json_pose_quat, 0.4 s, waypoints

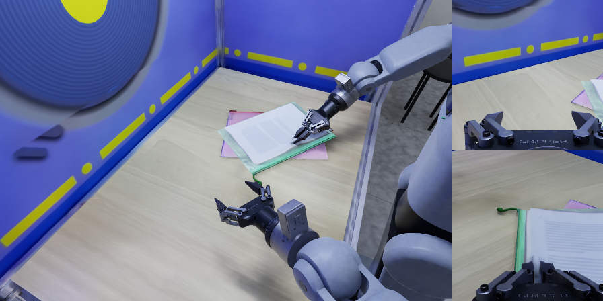R 364 -205 48, 42 72 -55, 86 -50 0, 9. L 413 135 136, 84 -42 -34, -44 -90 0, 88. Camera 213 483 685, 36 -60 -72, -86 -51 -1
{"right": {"position": [0.364, -0.205, 0.048], "rotation": [0.237, -0.763, -0.438, -0.412], "gripper": 0.009}, "left": {"position": [0.413, 0.135, 0.136], "rotation": [0.132, 0.799, -0.185, 0.557], "gripper": 0.088}}

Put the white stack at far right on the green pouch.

{"right": {"position": [0.359, -0.203, 0.041], "rotation": [0.239, -0.761, -0.442, -0.412], "gripper": 0.000}}
